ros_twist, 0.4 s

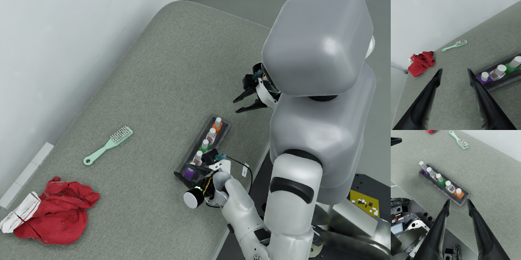R 201 -106 137, 67 41 -62, 57 -82 7, 26. L 252 125 134, 93 -21 -31, -33 -86 -40, 41. Camera 31 538 1131, 21 -46 -86, -91 -42 0

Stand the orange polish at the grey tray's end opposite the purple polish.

finished: true
